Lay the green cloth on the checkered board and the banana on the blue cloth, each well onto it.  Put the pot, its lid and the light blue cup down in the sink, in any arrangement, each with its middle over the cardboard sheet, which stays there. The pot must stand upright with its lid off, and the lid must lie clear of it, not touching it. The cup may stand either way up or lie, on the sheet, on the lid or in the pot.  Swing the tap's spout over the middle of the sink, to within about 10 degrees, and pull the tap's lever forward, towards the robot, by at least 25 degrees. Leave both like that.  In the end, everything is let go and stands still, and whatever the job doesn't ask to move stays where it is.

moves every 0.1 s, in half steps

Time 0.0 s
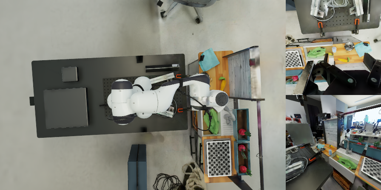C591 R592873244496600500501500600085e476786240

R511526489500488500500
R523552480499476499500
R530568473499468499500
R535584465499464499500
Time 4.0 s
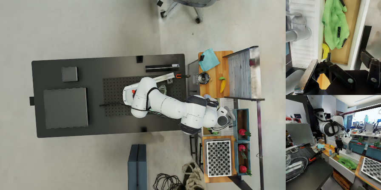C591 R639982200508600499402508481074e569826220

R534552480501476496500
R531542483501478496500
R531538486501478496500
R527534487501480496500
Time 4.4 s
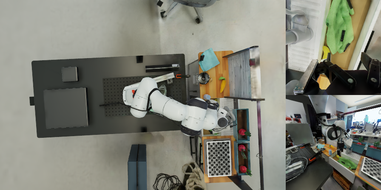C591 R642988198509600500405509472074e572833216

R523530489500484497500
R518526490500486497500
R516522493500486497500
R514522494501486499500
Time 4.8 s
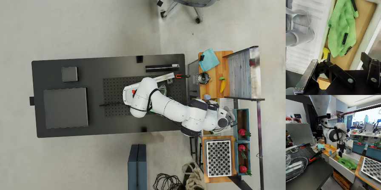C591 R644992197510600500406509466074e573837215

R513520493501488499500
R511518494501490499500
R508512494501492499500
R507508499501494499500
